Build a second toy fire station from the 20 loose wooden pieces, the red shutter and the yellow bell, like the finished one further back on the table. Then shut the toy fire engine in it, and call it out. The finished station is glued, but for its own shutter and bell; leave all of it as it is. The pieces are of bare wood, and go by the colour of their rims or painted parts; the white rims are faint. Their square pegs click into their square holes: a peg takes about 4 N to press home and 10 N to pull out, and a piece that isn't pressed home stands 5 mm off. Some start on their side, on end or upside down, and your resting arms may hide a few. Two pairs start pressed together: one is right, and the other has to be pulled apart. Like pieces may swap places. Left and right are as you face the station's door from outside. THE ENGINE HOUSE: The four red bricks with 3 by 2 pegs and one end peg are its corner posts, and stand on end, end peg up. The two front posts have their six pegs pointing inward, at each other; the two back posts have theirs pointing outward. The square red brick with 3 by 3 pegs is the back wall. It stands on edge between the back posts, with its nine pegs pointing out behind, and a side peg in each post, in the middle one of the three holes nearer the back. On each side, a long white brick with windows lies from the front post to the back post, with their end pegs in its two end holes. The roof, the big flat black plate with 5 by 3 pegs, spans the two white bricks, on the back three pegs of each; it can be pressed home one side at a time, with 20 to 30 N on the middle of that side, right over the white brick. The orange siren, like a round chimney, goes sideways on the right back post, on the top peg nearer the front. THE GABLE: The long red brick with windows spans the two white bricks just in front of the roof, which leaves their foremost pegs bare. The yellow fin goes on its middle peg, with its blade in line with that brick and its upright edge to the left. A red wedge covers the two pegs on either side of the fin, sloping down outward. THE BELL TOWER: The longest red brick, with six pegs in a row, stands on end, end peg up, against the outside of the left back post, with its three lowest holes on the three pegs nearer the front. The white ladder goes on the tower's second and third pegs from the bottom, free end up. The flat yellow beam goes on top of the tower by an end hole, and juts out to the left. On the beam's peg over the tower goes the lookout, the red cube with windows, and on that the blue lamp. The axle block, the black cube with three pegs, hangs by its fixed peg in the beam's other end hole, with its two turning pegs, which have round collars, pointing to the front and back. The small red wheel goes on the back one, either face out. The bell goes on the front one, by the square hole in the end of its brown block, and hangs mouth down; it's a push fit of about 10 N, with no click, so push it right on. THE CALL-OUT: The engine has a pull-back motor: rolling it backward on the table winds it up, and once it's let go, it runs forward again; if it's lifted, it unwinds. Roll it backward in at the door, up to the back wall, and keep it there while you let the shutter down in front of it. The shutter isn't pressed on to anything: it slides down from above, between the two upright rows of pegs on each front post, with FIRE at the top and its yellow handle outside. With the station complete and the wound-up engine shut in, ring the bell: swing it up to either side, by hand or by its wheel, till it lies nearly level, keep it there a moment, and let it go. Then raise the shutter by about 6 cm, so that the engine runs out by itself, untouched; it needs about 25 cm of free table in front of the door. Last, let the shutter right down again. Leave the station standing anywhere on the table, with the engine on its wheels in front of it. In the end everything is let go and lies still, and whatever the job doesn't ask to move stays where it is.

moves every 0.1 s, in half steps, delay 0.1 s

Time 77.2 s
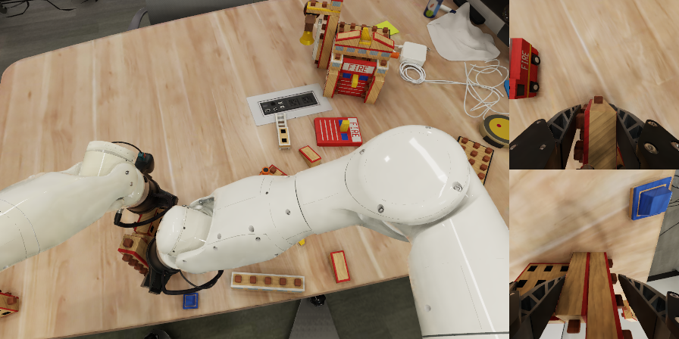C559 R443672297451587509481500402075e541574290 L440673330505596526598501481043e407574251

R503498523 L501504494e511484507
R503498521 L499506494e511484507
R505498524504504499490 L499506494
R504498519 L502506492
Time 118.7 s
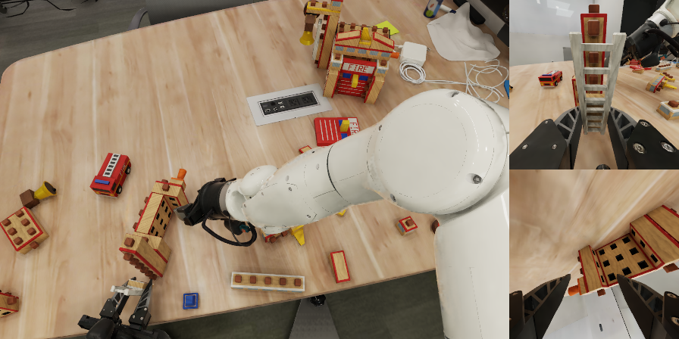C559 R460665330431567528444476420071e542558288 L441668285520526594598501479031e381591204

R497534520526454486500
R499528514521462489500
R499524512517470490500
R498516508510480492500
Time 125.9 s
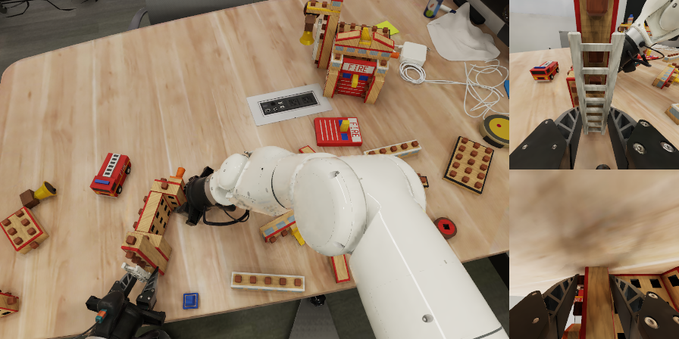C559 R449682337431571515480501402043e526577287 L443670292519541589598500479031e381589207

R503504488498498500490 L499496504
R502502492 L500498502
R502502492
R500502492
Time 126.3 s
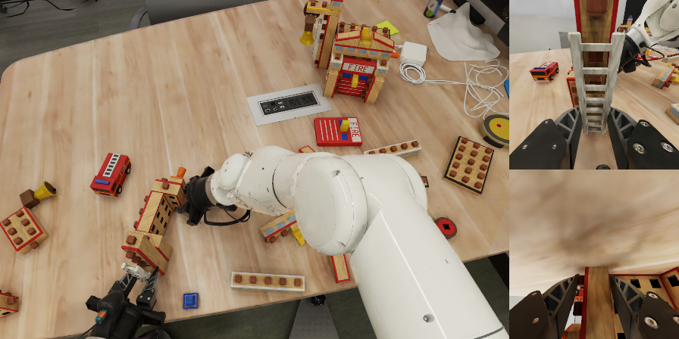C559 R450682337431571515480501402043e526577287 L443670292519541589598500479031e381589207

R500502492 L497498503
R500502492 L497498503
R500502492
R500502492
R500502492
R500502492
R500502492
R500502492
R500502492
R499502494
R498502493
R498502493
R499502494 L500498502
R499504494 L501496502
R498504491 L501496504
R496506489 L502494507
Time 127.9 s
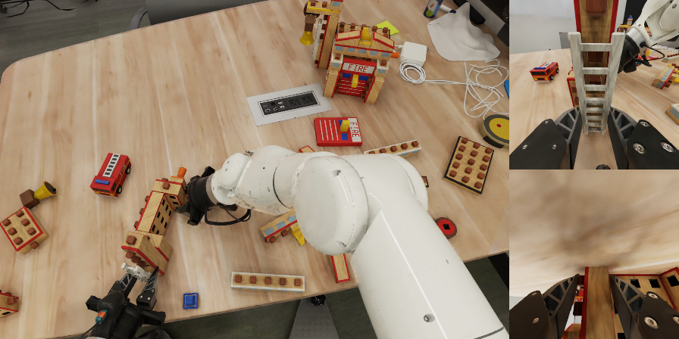C559 R450682337431571514480500402043e527577287 L443670292519541589598500479031e381589207

R493506486498496500490 L502494509
R494508484 L502492509
R493510480 L502492511
R491510477 L504490511
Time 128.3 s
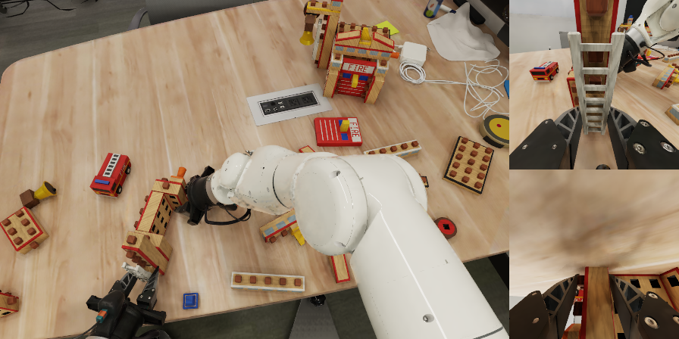C559 R450682337431571514480501402043e526577287 L443670292519541589598500479031e381589208

R490512473496496501490 L503490513504500499490
R489512471494494501490 L503488513
R490512471494494501490 L503488513
R490512471494494499490 L501488513
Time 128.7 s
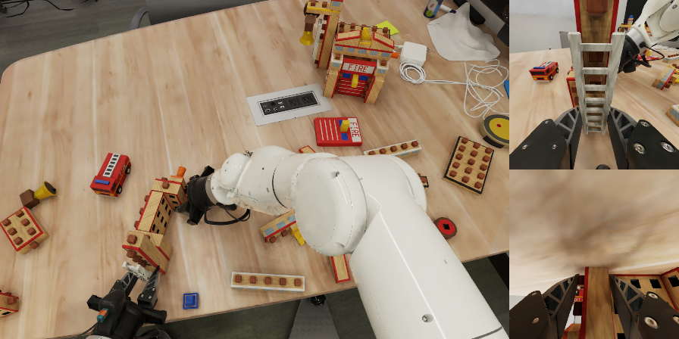C559 R450682337431571515480501402043e526577287 L443670293518541589598500480031e381589208

R491512469494494499490 L501488513
R491512469496496499490 L501488513
R491512469496496501490 L501488513
R491512469494494501490 L501488513
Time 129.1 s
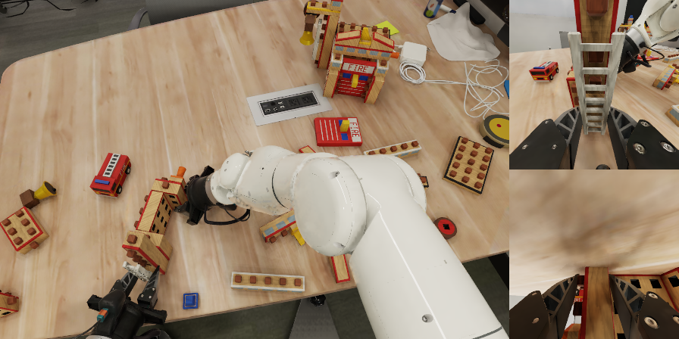C559 R450682337431571515480501402043e526577287 L443670293518541589598500480031e381589208

R494510474494494501490 L502490511
R495508478496496499490 L500492508
R498506483 L500494508502500500490
R499506485 L501494506
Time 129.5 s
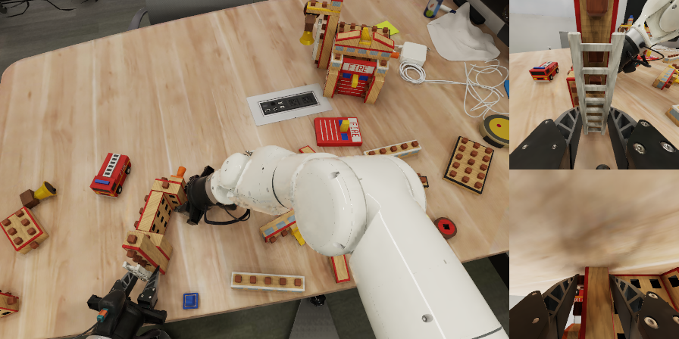C559 R450682337431571515480501402043e526577287 L443670293519541589598500480031e381589208

R500504490498498500490 L499496504
R502502492 L499498504
R502502492 L499498504
R500502492 L499498504
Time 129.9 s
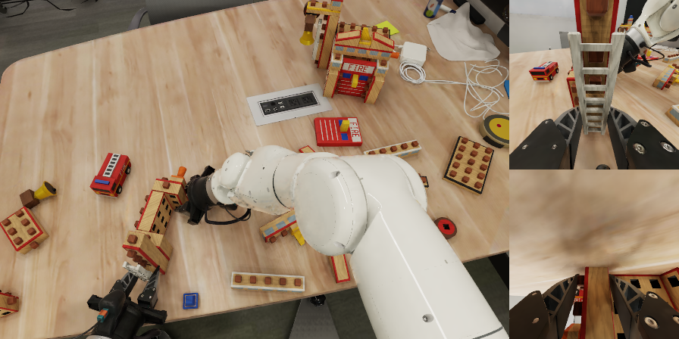C559 R450682337431571515480501402043e526577287 L443670293519541589598500480031e381589208

R500502492 L499498504
R500502492 L499498504
R498502491 L499498504
R498502493 L499498504
R498502493 L499498504
R498502491 L499498504
R498502491 L497498503
R498502491 L497498503
R498502493 L499498504
R498502493 L499498504
R498502491 L497498503
R498502491 L497498503
R498504493 L499496504
R498504493 L501496504502498500490
R496506489 L502496507
R495506485 L502494507
R492508482498496500490 L502492509
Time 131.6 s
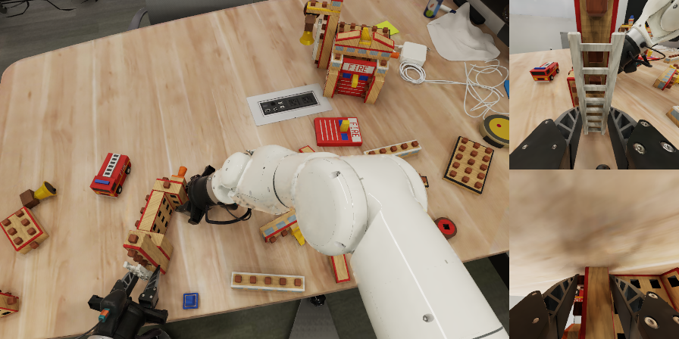C559 R450682337431571515480501402043e526577287 L443670293518541590598500481031e382590209

R491510477496494499490 L502492511
R490512475496494499490 L503490513
R489514471494494501490 L503488513
R489514471494494501490 L503488513
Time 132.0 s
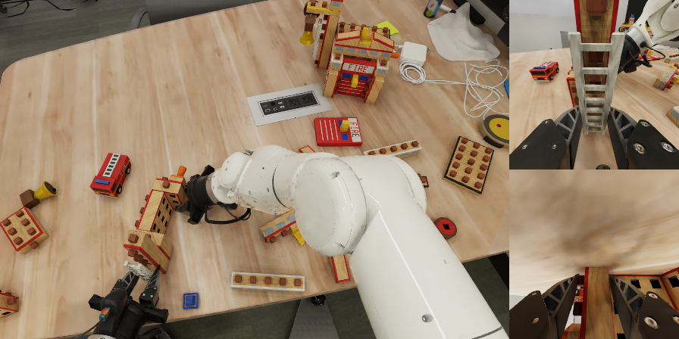C559 R450682338431571515481501402043e526577287 L443670293517541589598500481031e382590209

R491512469494494499490 L501488513
R491512469496496499490 L501490513
R491512469496496499490 L502488511
R491512469494494501490 L502488511
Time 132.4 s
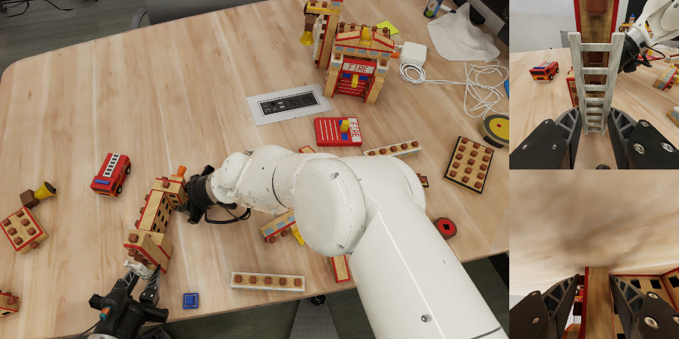C559 R450682338431571515480502402043e526577287 L443670293517541589598500481031e382590209

R491512469494494501490 L502488511
R494510474496496499490 L502490511
R497508479 L500492508
R498506481 L501494506
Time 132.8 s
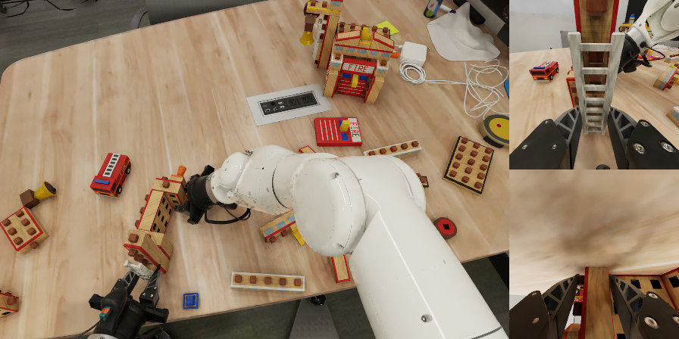C559 R450682338431571515480502402043e526577287 L443670293517541589598500481031e382590209

R499506485 L501496506
R500504490498498500490 L501496504
R500502492 L499498504
R500502492 L499498504
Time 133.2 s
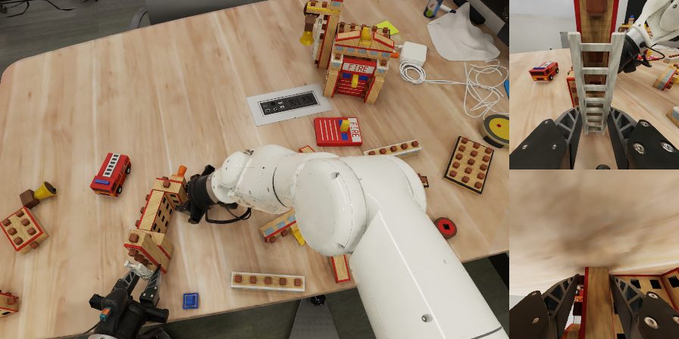C559 R450682338431571515481502402043e526577287 L444670293518541590598500481031e382590209

R500502492 L499498504
R500502492 L499498504
R498502491 L499498504
R498502491 L497498503
R498502491 L497498503
R498502491
R498502491
R498502491
R498502491
R498502491
R498502491
R498502491
R498502491
R498502491 L499498504500500500514
R498502491 L499498504500500500509
R498502491 L497498503500500500507
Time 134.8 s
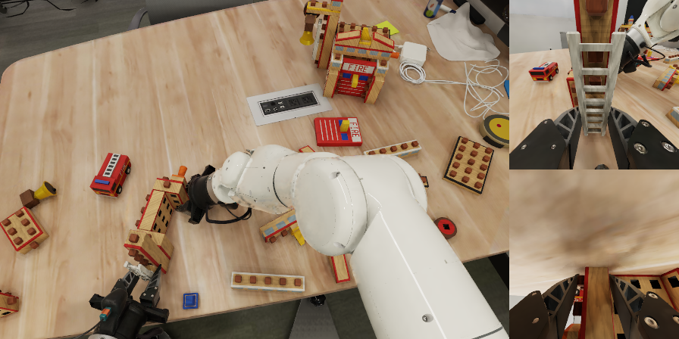C559 R450682337431571514481501402043e526577287 L444670293518540590598500480036e382590209

hold
hold
hold
L498500491
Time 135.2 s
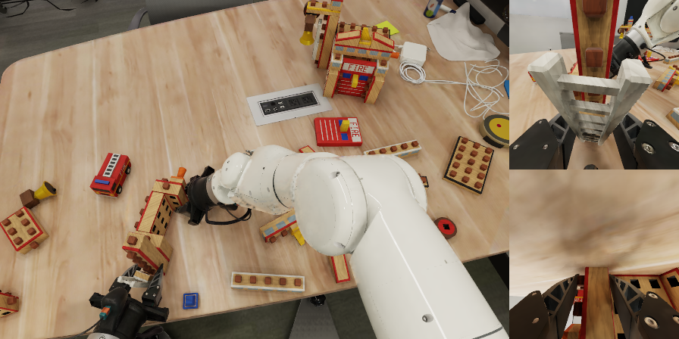C559 R450682337431571513482501402043e526577287 L444670294518540590598500480040e382590209

L500498484
L502498482
L501500486
L502502490500500500460
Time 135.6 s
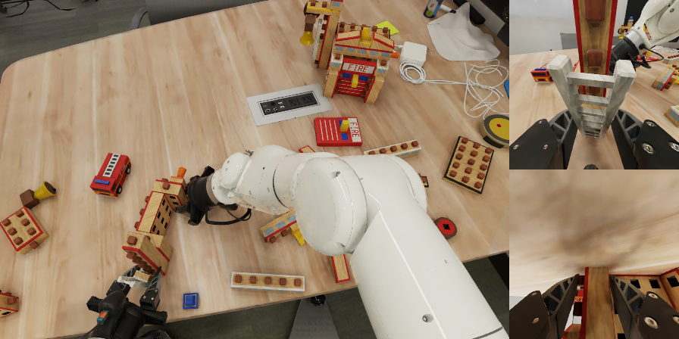C559 R450682337431571514481501402043e526577287 L443669292518540590598501480040e381589208

L503502495500500500460
L503502495498500500469
L503502497498502500469
L503500497500502498469
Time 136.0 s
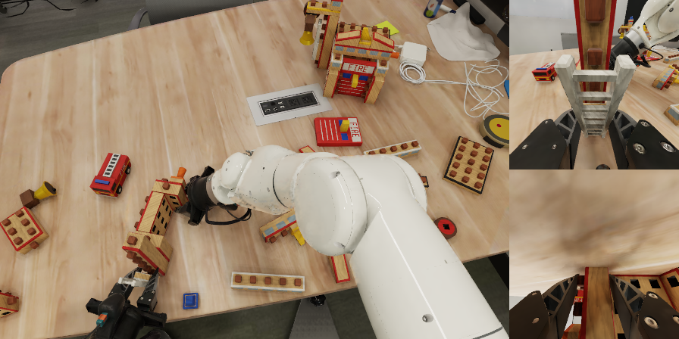C559 R450682337431571514482501402043e526577287 L443669291517540590598501481031e381589207

hold
hold
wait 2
L499502494
L498500489
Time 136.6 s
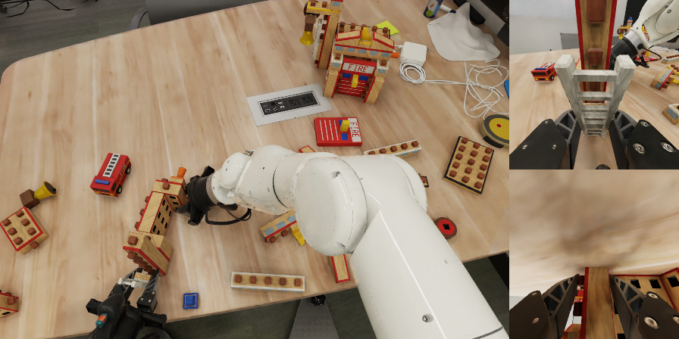C559 R450682337431571514482501402043e526577287 L443669291518540590598500480031e381589207

L495508478491498502490
L493514468483496504490
L495520476481496504490
L496526489481496504490
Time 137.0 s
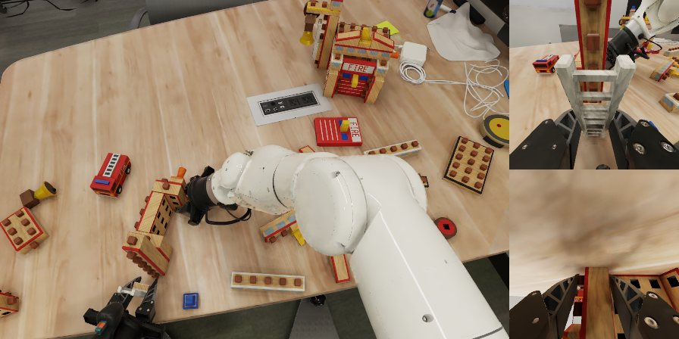C559 R450682337431571514482501402043e526577287 L442672285516548586598501481031e381588205

L499524498489498504490
L501516504496500501490
L499514504
L499508504
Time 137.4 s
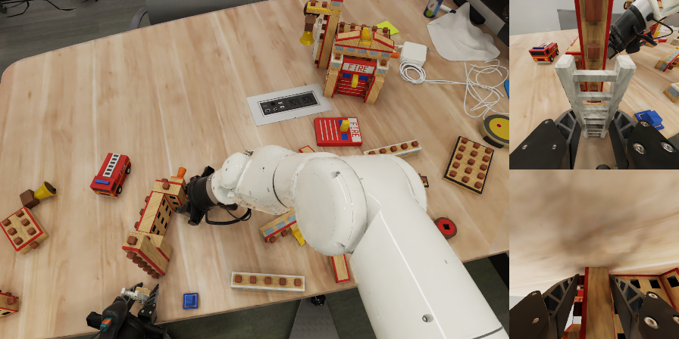C559 R450682337431571514482501402043e526577287 L442677284514555582598501482031e381588206

L500504502500498500514
L498504501500498500511
L498504500500500502509
hold
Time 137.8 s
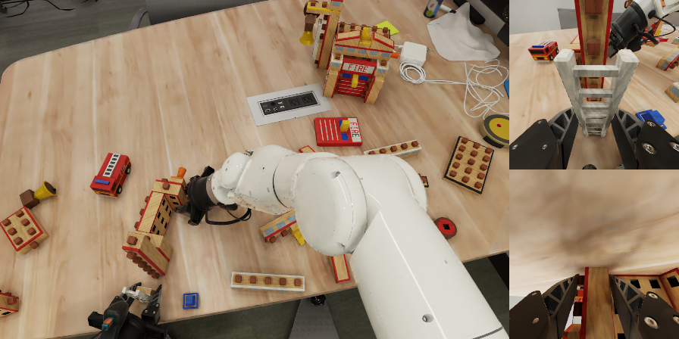C559 R450682337431571514482501402043e526577287 L442678284514555582599501483041e381589207

hold
hold
L498500493
L496500483
L495502478
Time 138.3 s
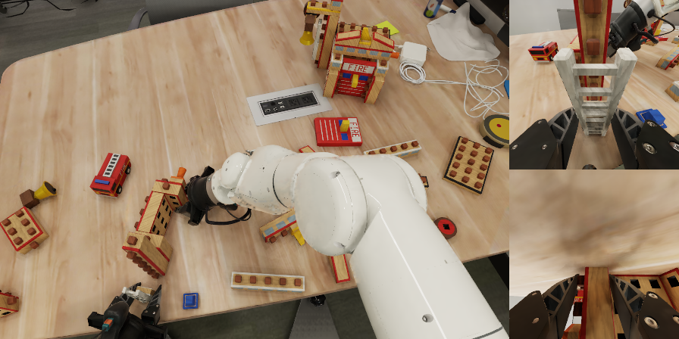C559 R450682337431571514482501402043e526577287 L442678284514555582598502482041e381589207

L497502479
L498502489
L499500496
Le498504489
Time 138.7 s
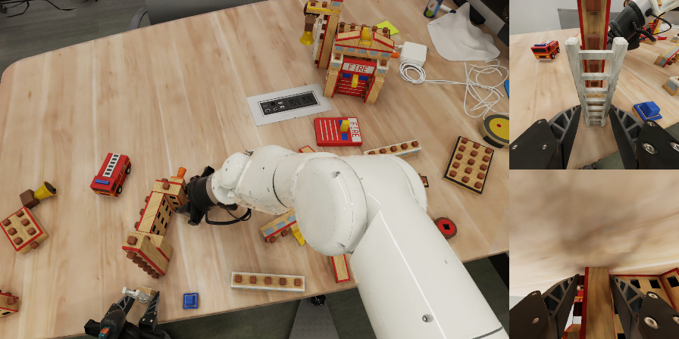C559 R450682337431571514482501402043e526577287 L441678281514555582598502482041e381589204

hold
hold
hold
hold
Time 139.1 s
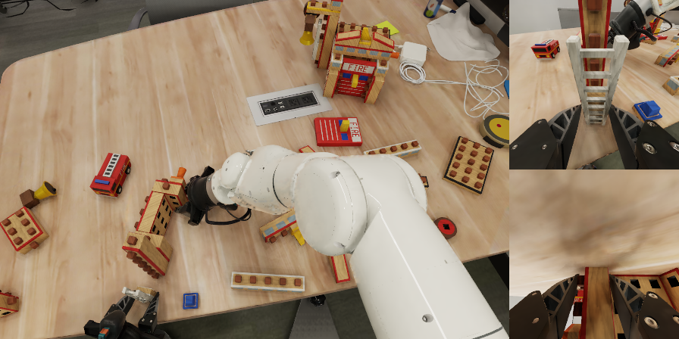C559 R450682337431571514482501402043e526577287 L441679281514555582598501483041e381589203

hold
L500500500500500498460
L500502498499500498460
L498502500498498500470
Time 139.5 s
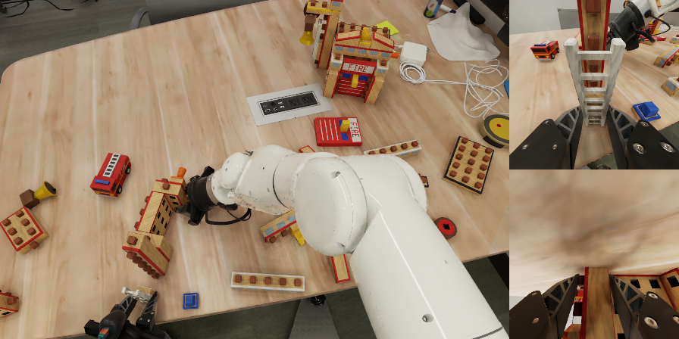C559 R450682337431571514482501402043e526577287 L441678281514555582598501482031e381589203

L498502500500498502470
L500502500500500500470
L503492503
L499480506
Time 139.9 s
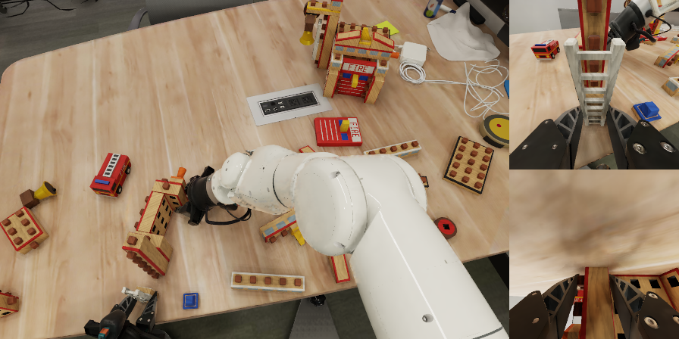C559 R450682337431571514482501402043e526577287 L441678281514555582598501483031e381589203

L500466518501502502490
L503456530
L503464530
L503476523
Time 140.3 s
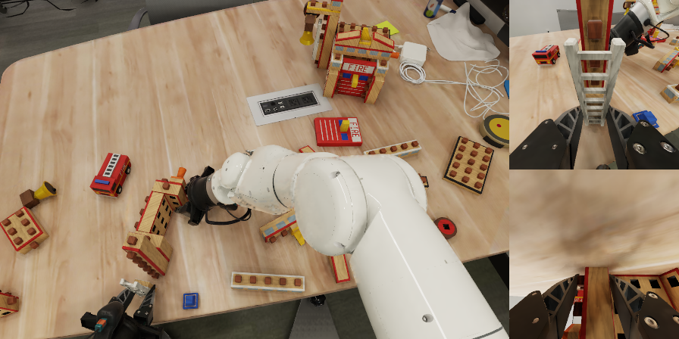C559 R450682337431571514482501402043e526577287 L441673284514556582598502482031e380587202

L501488513
L502492507
L503496503
L501496502
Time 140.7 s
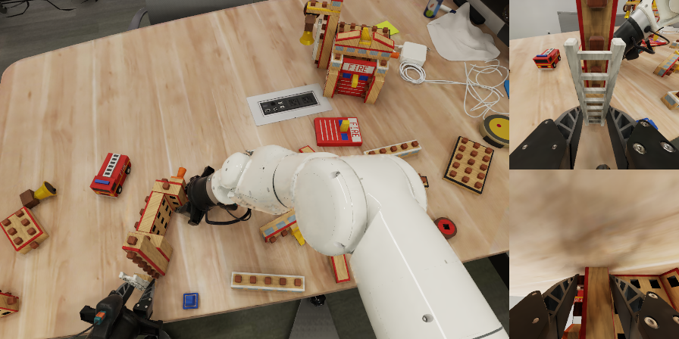C559 R450682337431571514482501402043e526577287 L441671286514556582598502482031e380586202

L501496502
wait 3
L501498504
L502496507500502498490
L504498507
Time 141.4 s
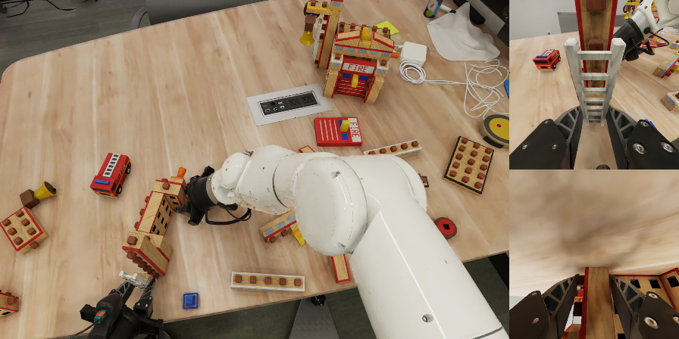C559 R450682337431571514482501402043e526577287 L442670286515555582598501481031e380586202

L498500508
L499502506
L499500506
L499500504
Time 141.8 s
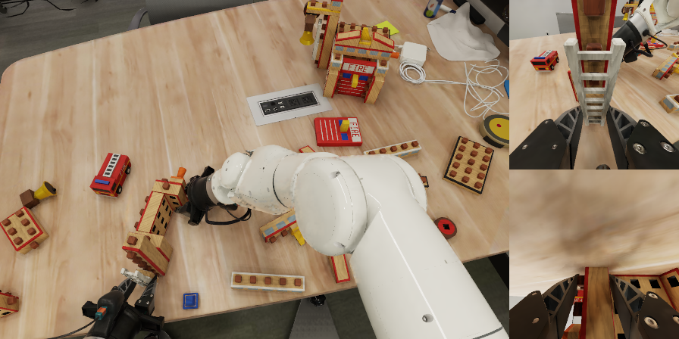C559 R450682337431571514482501402043e526577287 L442670287515555582598501481031e380586203

L499500504
L499500506
L501500506
L501500506
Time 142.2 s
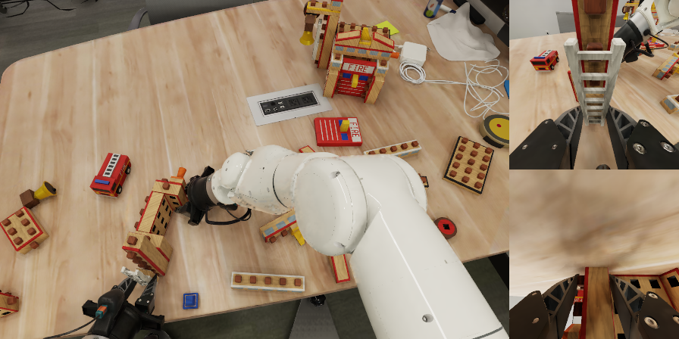C559 R450682337431571514482501402043e526577287 L442670288515555582598501481031e380586203

hold
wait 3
R500502498 L500498502
R499502496 L501498504
R499504496 L501498506
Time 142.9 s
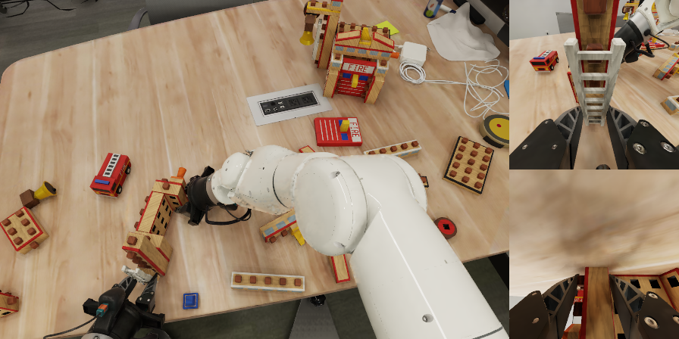C559 R450682337431571514481501402043e526577287 L442670289515555582598501481031e380586204

R498504493498498500490 L501496506
R496504491 L502496507
R496506489 L502494509
R495506486 L502494509
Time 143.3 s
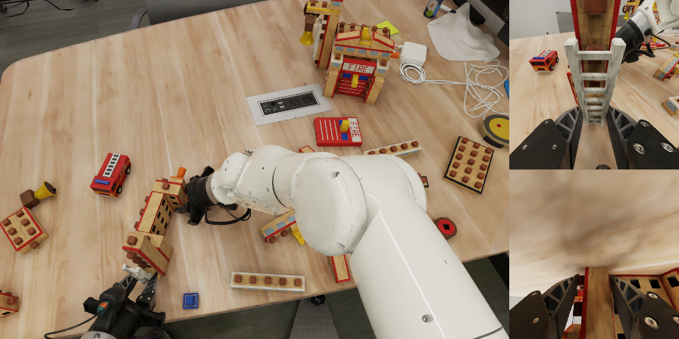C559 R450682337431571514481501402043e526577287 L443670289515556582598501481031e380586204

R495508486498496501490 L502492511
R494508484 L501492513504500501490
R494508482 L501492513
R494510480 L501490513
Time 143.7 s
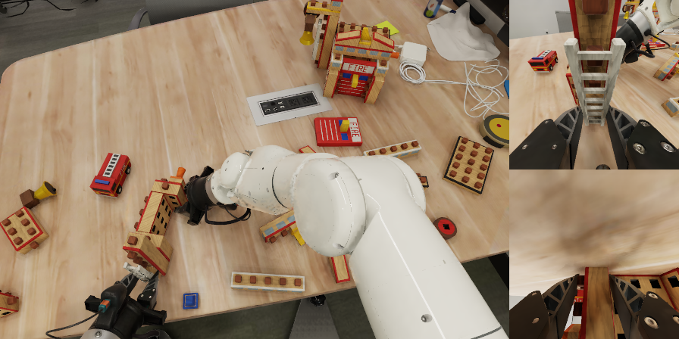C559 R450682337431571513482501402043e526577287 L443670290515556582598501481031e380586205

R493510478 L501490513
R493510478 L504490511
R495510478496496499490 L504490511
R495510478496496499490 L504490511
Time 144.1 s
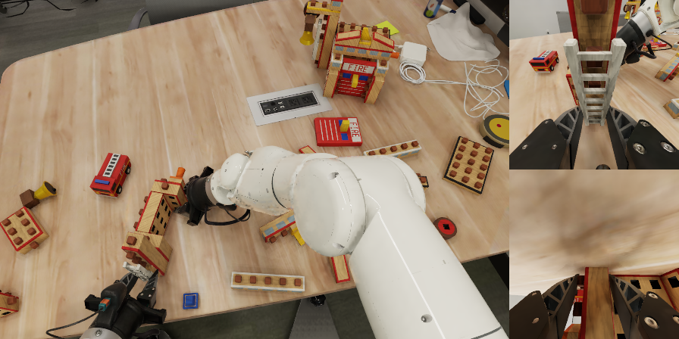C559 R449682337431571514482501402043e526577287 L443670290515556582598501482031e380586205

R495510478496496499490 L504490511
R496508483 L502492509
R499506485 L502494507
R500504490 L503494505
R502502492498498500490 L501496502
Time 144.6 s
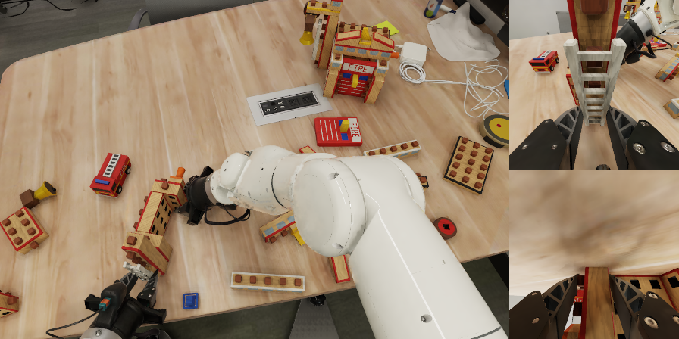C559 R449682337431571514482501402043e526577287 L443670290515556582598501482031e380586205

R503502497 L502498500
R503502497
R503502497
R503502497
